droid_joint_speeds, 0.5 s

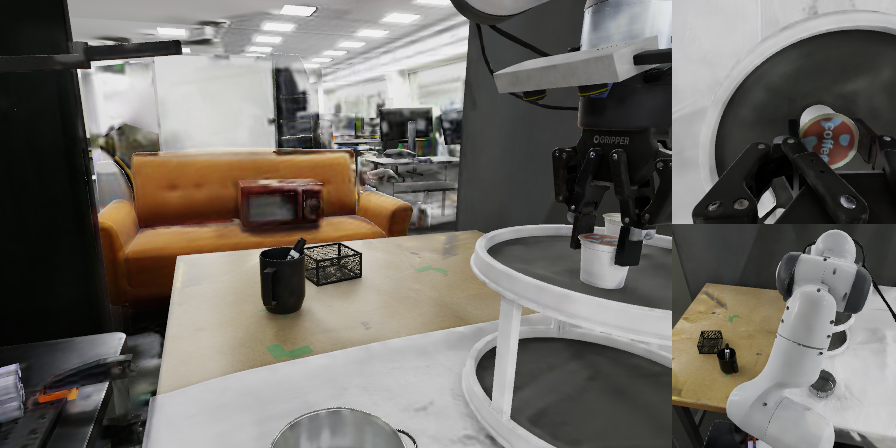R joints -18 33 13 -91 -8 123 -3, 685 -88 212, 0 1 -100, 3 100 1, 50. Camera 320 -398 331, 28 93 -23, 96 -28 0

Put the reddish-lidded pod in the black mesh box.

[-0.01, -0.12, 0.02, 0.09, 0.03, -0.20, -0.02, 0.90]
